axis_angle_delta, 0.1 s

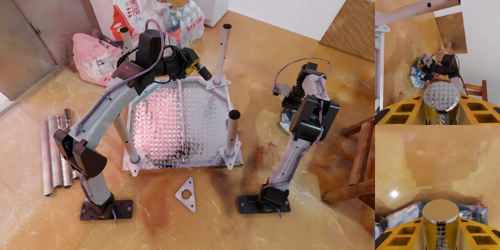R 451 -513 78, 23 -7 -97, 79 -57 23, 26. L 394 -45 407, 48 -81 -34, 3 -38 93, 27. Camera -145 4 900, 51 -2 -86, -4 -100 0

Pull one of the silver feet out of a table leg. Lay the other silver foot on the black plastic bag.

right position: -1.7 -0.3 -2.6; rotation: 0.51 0.85 0.09 3.7; gripper: 0.0
left position: -0.1 0.0 -0.2; rotation: 0.69 0.64 0.34 0.4; gripper: 0.0
